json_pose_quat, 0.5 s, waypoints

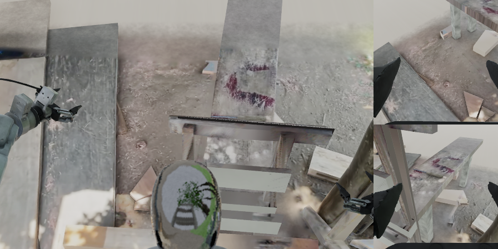R 293 -457 738, 90 35 -25, 36 -93 0, 92. L 611 368 712, 77 -46 -45, -58 -79 -19, 92. Camera -351 4 1856, 60 -1 -80, -1 -100 0
{"right": {"position": [0.293, -0.457, 0.738], "rotation": [0.114, -0.778, -0.144, -0.601], "gripper": 0.092}, "left": {"position": [0.611, 0.368, 0.712], "rotation": [0.083, 0.791, -0.313, 0.519], "gripper": 0.092}}

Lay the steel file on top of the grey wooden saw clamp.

{"left": {"position": [0.730, 0.187, 0.630], "rotation": [0.120, 0.771, -0.406, 0.475]}}
